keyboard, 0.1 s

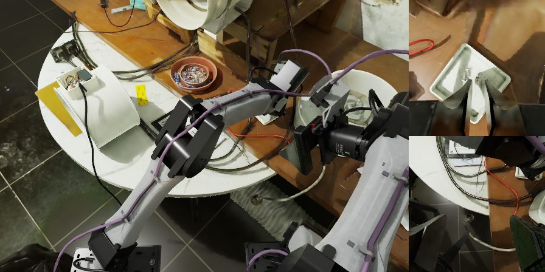R 202 487 319, -58 51 64, 74 0 67, 87. L 214 668 563, 23 69 68, 94 1 -33, 16. Camera 697, 0 83 56, 100 0 0

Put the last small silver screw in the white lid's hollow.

L> a1 r12 s1 z12
